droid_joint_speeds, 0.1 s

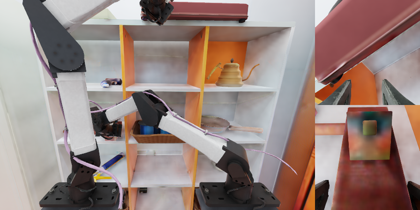R joints 61 160 133 -24 46 43, 410 276 334, 84 3 -54, 3 -100 -2, 86. L joints -60 88 126 -45 -60 31, 290 15 890, 100 1 -6, -3 -80 -61, 33. Camera -299 13 676, 97 -1 -24, -1 -100 1

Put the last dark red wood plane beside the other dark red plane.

[0.00, -0.01, -0.02, 0.00, -0.01, 0.02, 0.02, 0.00, 0.00, 0.00, 0.00, 0.00, 0.00, 0.63]
